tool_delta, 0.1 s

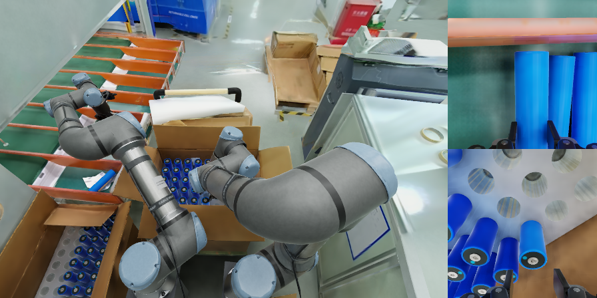R -46 875 441, -30 90 -32, 74 2 -67, 45. L -591 965 914, 18 98 -3, 97 -19 -14, 33. Camera 1063, 2 79 62, 100 -3 0

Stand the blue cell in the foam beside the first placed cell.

R468489429504500496499 L502532432522501500467
